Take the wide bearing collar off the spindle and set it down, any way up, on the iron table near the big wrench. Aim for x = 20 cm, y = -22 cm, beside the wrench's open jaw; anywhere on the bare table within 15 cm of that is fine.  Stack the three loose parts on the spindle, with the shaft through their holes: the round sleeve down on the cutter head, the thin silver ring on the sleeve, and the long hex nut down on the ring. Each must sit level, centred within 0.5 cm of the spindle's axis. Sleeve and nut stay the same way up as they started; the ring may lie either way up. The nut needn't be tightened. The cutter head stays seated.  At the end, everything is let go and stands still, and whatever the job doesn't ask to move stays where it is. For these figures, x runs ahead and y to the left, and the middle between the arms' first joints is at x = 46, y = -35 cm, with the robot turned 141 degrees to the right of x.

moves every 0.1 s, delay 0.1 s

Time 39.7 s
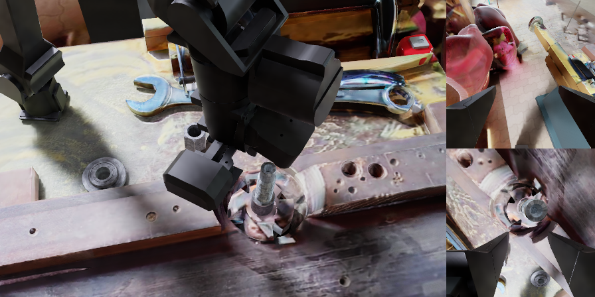C558 R511624320513599492450499413052 L528584474577564492490500400086

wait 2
R500501502
R499501506498500499500
R498503512496500497500
R497505518495500496500
R496507522494500494500
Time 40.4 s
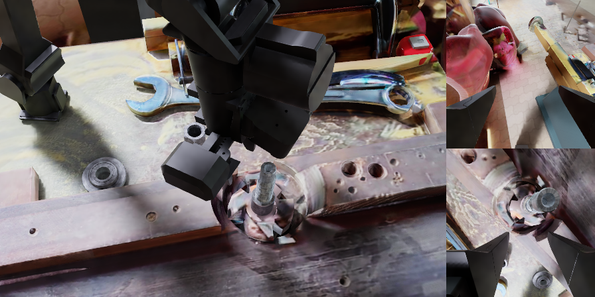C558 R510626324516598488450497413052 L528584474577564492490500400086

R493509525492501493500
R490512528492501492500
R488514528492501490500
R486516527493501489500
R484518526494501489500
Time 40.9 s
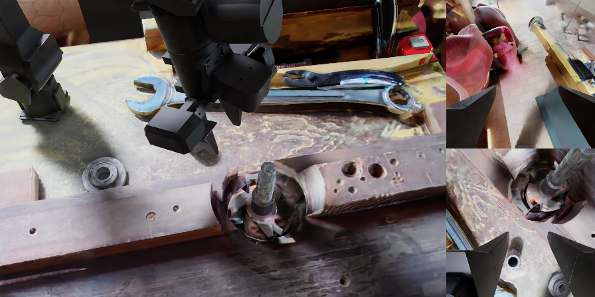C558 R505631338531592474448493415052 L528584474577564492490500400086

R483519523495501489500
R483520520496500489500
R485518516497500490500
R487515513498501491500
R490512509498501493500
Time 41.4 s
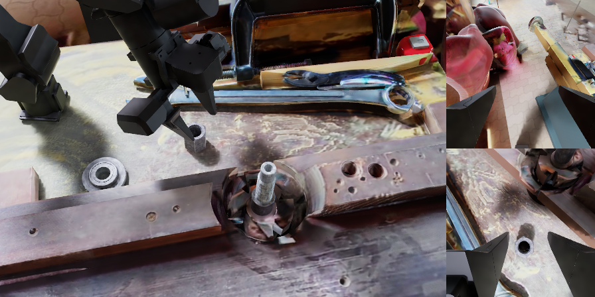C558 R497640347546583468447497415052 L528584474577564492490500400086

R494508505499501496500
R498503502
hold
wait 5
R500506501500496500494
R501511501500493500494
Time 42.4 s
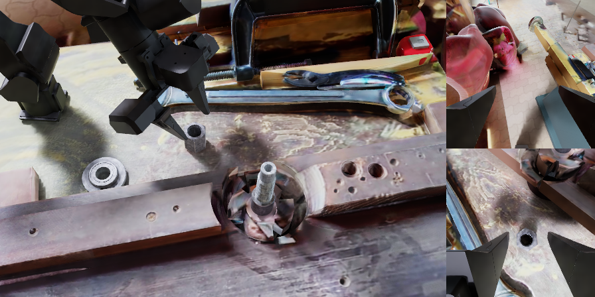C558 R496642349549581467446499416046 L528584474577564492490500400086

R500510501500494500500
R501510501500496500500
R501512501
R500513501500498500500
R500508501
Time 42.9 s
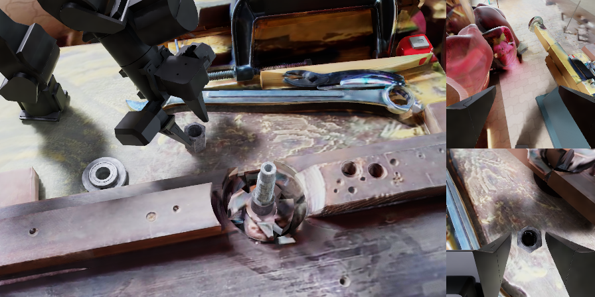C558 R496648349552581471453499412046 L528584474577564492490500400086

R500505500
R500502500500499500494
R500501500500500500494
R500500500500500501488
R500500500500500500488
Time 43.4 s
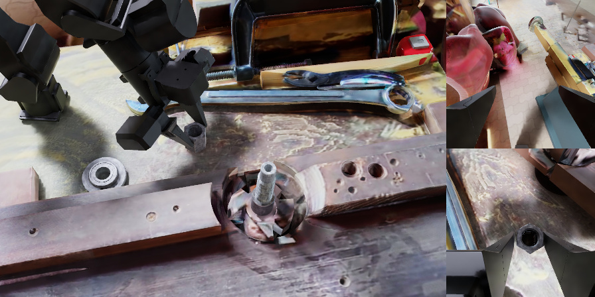C558 R496649349552581472454499411032 L528584474577564492490500400086

R500500500500500500488
R500500500500500500488
R500500500500500500488
R500500500500500500488
R500500500500500500494
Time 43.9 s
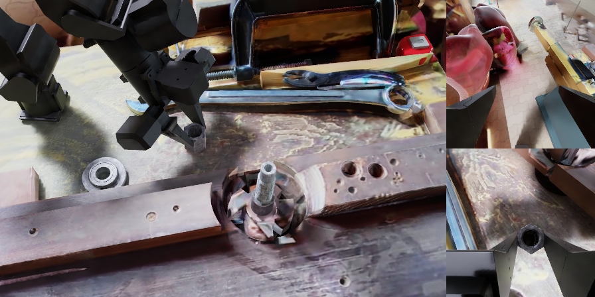C558 R496649349552581472454499411028 L528584474577564492490500400086

R500500500500500500494
R500488500500500500494
R500474500500500500504
R501461499
R502454498
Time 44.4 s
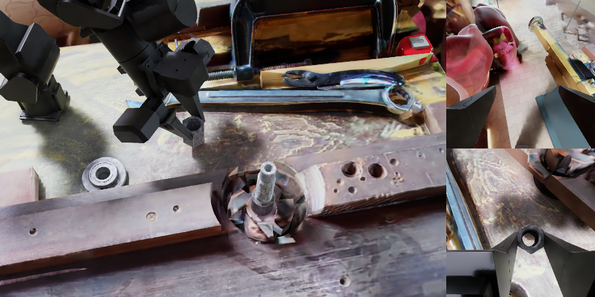C558 R496641349551581472454498411029 L528584474577564492490500400086

R507452490500501500500
R512452482
R519458473500502499500
R523465467
R525469464
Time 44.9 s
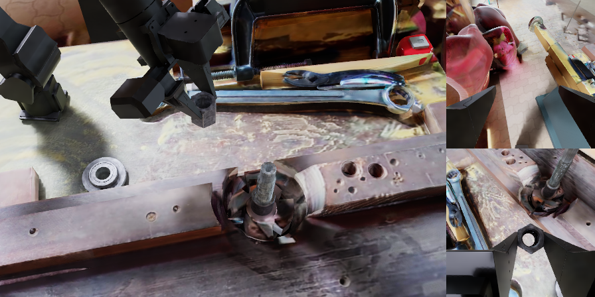C558 R503619339551581471451499413029 L528584474577564492490500400086

R526469464500501500500
R526470463
R526470463
R525470463500501500500
R525469464
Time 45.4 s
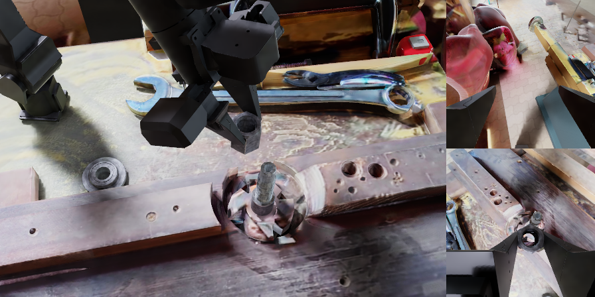C558 R516605320550581470450498413029 L528584474577564492490500400086

R514482478
R505494493
hold
hold
hold
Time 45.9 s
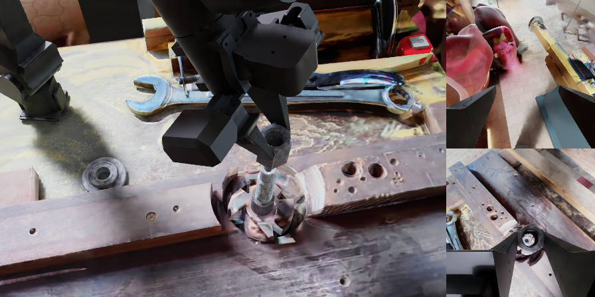C558 R520601315549582470450499413029 L528584474577564492490500400086

hold
R500503500
R500508500
R500510500
R500509500
R500507500
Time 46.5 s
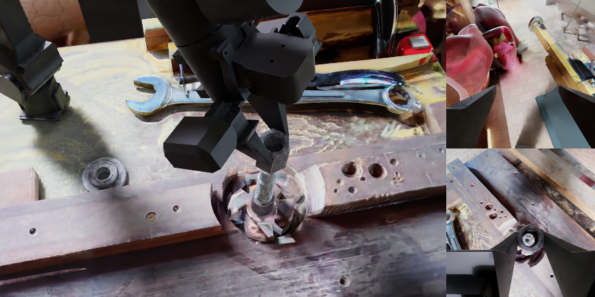C558 R520604315549582470450499414029 L528584474577564492490500400086

R500507500
R500508500
R500510500
R500510500
R500509500
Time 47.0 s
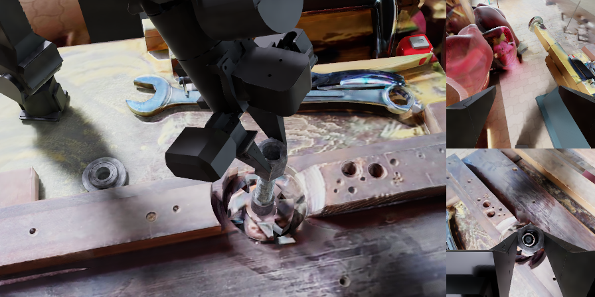C558 R520609315549582470450499414029 L528584474577564492490500400086

R500509500
R500509500
R500510500
R500510500
R500508500
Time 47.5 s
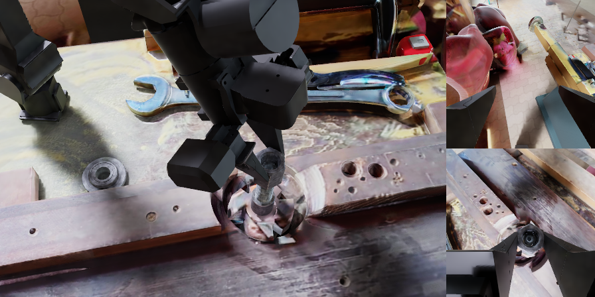C558 R520614315549582470450499414029 L528584474577564492490500400086

R500508500
R500509500
R500510500
R500509500
R500508500
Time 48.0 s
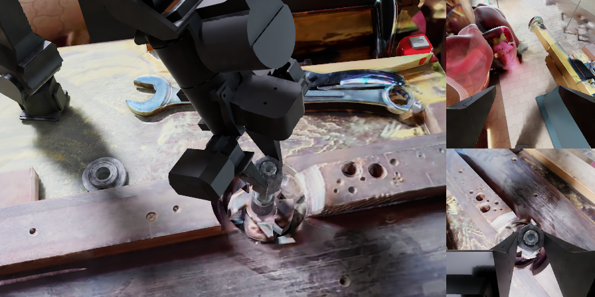C558 R520618315549582470450499414029 L528584474577564492490500400086

R500507500
R500506500
R500506500
R500505500
R500505500
